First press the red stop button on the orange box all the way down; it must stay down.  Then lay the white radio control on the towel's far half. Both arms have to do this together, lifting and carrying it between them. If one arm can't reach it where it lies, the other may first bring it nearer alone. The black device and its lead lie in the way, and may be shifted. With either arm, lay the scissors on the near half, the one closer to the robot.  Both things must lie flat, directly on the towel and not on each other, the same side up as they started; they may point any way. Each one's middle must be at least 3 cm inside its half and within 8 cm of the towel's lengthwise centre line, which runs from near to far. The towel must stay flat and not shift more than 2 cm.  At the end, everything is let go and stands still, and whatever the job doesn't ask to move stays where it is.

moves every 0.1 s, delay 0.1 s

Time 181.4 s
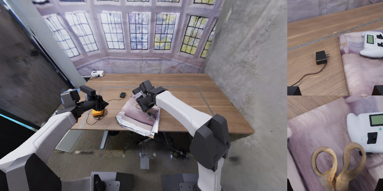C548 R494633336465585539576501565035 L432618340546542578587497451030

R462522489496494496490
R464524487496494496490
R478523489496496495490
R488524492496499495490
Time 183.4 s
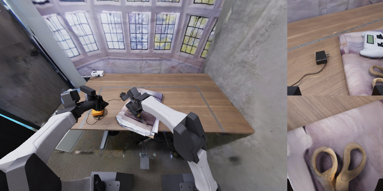C548 R481644334463586535570501571035 L432618340546542578587497451030

R501522495497501497490
R501520495497501497490
R501514496498501497490
R501507497
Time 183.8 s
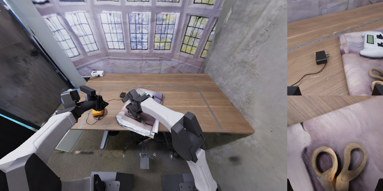C548 R480648333465587535571500571035 L432618340546542578587497451030

R502506497
R502506497
R502506497
R502505497
R502505497
R502505497
R502504497
R502504497
R502504498
R502503498
R502503497
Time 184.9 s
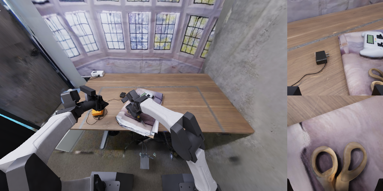C548 R480649333466587535571500570035 L432618340546542578587497451030

R502503498
R502503498
R502503498
R502502498
R502502498
R502502498
R502502498
R502502498
R502502498
R502502498
R502502498
R502502498499500500522
R502502498499500500522
R502502498499500500521
R503501500
R504500502
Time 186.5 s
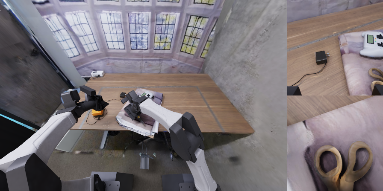C548 R479649332465587533570501571056 L432618340546542578587497451030

R504499502
R503499501
R503487501502500501500
R503475501504500502500
R503462500506500504500
R504449499508501505500
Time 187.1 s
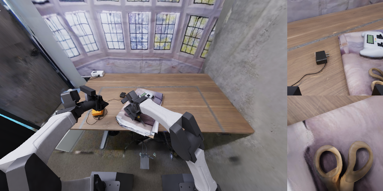C548 R480649332465587533570501571056 L432618340546542578587497451030

R511438491510501507500
R516429486512501509500
R519425484514501511500
R506427498516500513500
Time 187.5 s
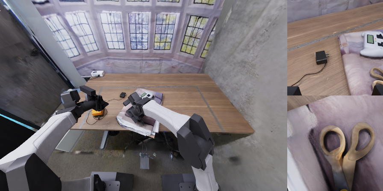C548 R489644321467589531570501571056 L432618340546542578587497451030

R502432503517500514500
R500439505517500514500
R502443503516500514500
R495443511517500515500
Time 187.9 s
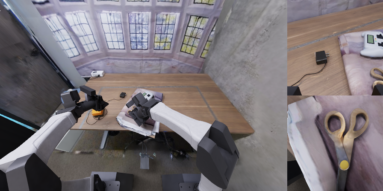C548 R494641315468589531570501571056 L432618340546542578587497451030

R491440516518500516500
R489440517518500516500
R490442516518500516500
R490443516518500516500
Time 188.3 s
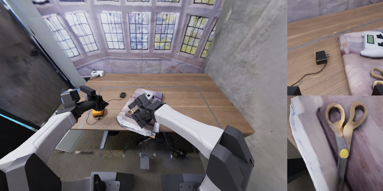C548 R496638313467588533571501571056 L432618340546542578587497451030

R489444516518500516500
R489444517518500515500
R488444517518500515500
R488444517518500515500
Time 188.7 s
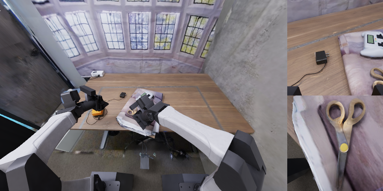C548 R498636311466588534571500571056 L432618340546542578587497451030

R487446519517500515500
R486448520517500515500
R485450522517500515500
R485451522516500515500
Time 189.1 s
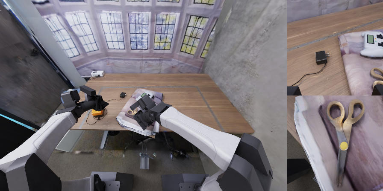C548 R499635310465587534571500571056 L432618340546542578587497451030

R485450522516500515500
R484449522517499515500
R484451520516499514500
R485459517514499511500
